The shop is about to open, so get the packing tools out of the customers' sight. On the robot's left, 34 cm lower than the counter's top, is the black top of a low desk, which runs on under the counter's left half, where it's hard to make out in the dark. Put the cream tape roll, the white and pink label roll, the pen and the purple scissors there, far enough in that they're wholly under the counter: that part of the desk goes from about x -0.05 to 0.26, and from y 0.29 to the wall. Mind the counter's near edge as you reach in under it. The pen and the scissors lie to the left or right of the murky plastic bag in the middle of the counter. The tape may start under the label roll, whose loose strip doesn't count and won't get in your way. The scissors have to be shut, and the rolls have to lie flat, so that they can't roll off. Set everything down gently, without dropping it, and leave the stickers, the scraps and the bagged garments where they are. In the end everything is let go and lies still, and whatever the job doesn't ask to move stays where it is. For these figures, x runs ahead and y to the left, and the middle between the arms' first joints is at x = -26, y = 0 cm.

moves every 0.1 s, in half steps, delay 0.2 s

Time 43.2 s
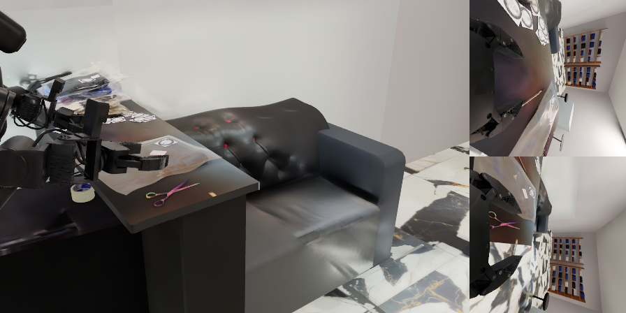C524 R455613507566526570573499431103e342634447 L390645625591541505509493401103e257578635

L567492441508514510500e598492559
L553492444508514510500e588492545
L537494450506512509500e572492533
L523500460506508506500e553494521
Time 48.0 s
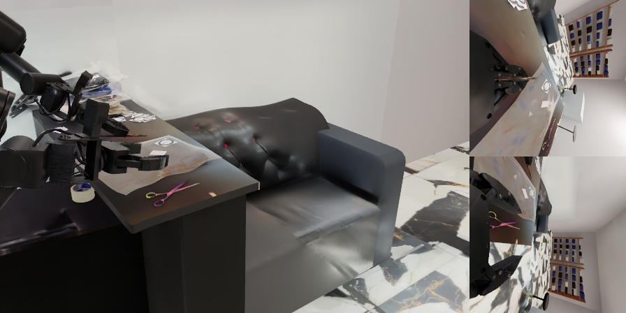C524 R455613507566526570573499431103e342634447 L408640611588548498498499400007e281576651

L458500554493494488494e416510457
L449494560494492487494e407510444
L435492563495492485494e403506432
L419498559499494487494e400498418
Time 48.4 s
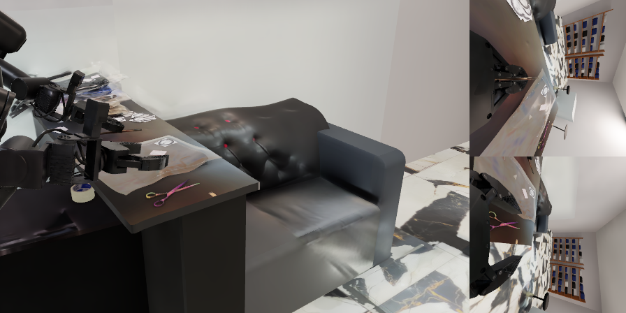C524 R455613507566526570573499431103e342634447 L402638619592540497500494400007e267578644

L401504553501494491494e402492405
L389506542504496493494e408484392
L378512530507498497494e414478382
L369518515509500501494e427472374
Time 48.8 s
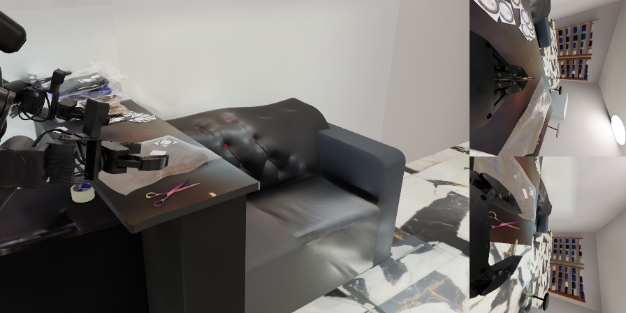C524 R455613507566526570573499431103e342634447 L386635628595530498499494400007e249577627

L364520500511502505494e439464370
L362524484512504510494e453460367
L365526469510506514494e468456367
L371528456508506517494e481456371
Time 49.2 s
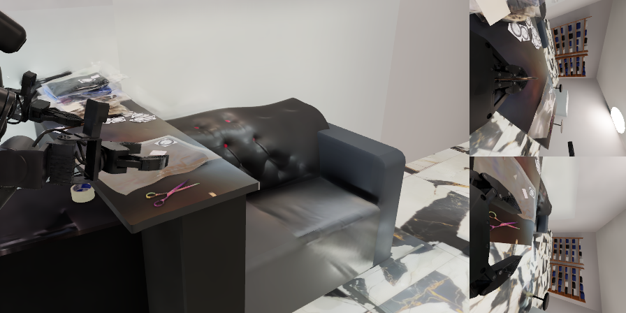C524 R455613507566526570573499431103e342634447 L361637627595530495495502400007e235572603

L376530448509506520494e493456379
L387528443506506520494e503458390
L398526443503506521494e510462404
L413520446502506518494e515468419
